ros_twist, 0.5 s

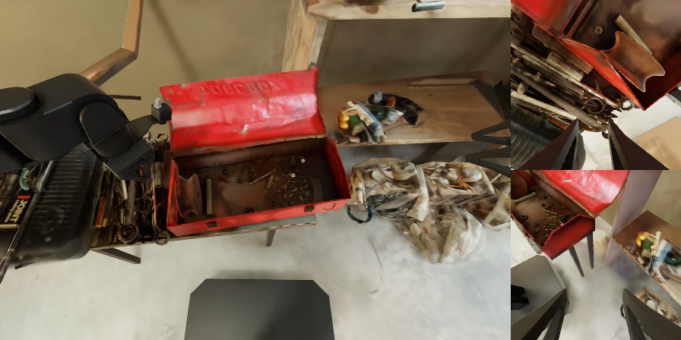R 459 -369 1041, 44 63 -64, 83 -56 0, 56. L 432 249 984, -2 1 -100, -63 -77 0, 30. Base. Camera 217 24 1367, 50 0 -87, 1 -100 0

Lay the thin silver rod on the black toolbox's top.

right_twist: {linear: {x: 0.000, y: 0.000, z: 0.000}, angular: {x: 0.00, y: 0.00, z: 0.00}}
right_gripper: {position: 0.056}
left_twist: {linear: {x: 0.078, y: -0.268, z: -0.036}, angular: {x: -0.01, y: -0.01, z: -0.30}}
left_gripper: {position: 0.021}
cmd_vel: {linear: {x: 0.000, y: 0.000}, angular: {z: 0.000}}
